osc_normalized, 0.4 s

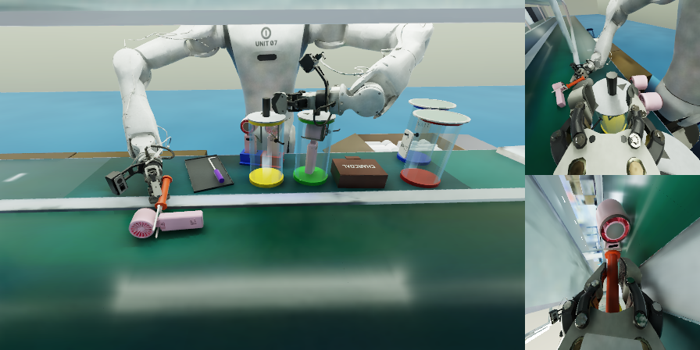R 492 -309 40, 86 46 -22, -19 -10 -98, 20. L 330 39 279, -33 -94 -8, -94 34 -1, 54. Camera 1059 6 441, -87 -2 -50, -2 100 -1

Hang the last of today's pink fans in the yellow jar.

[0.000, 0.000, 0.000, 0.000, 0.000, 0.000, 1.00, 0.000, 0.008, -0.028, 0.009, -0.001, -0.007, 0.10]
